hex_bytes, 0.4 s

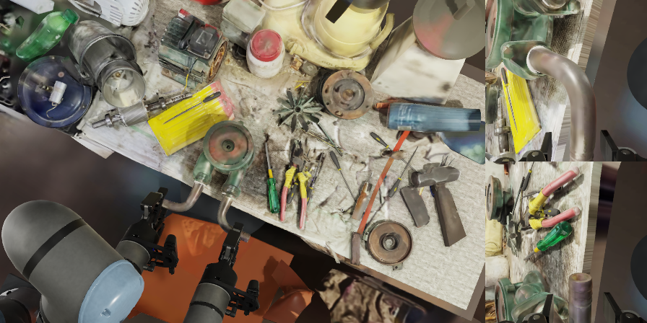R -13 1226 18, 29 58 76, -14 81 -57, 50. L -191 1249 101, 27 62 74, -3 77 -63, 50. Camera 1278, 0 99 15, 100 0 0

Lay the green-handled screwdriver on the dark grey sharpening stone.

8087CE7355CF8488606E48107D46F05EE81F8306D6
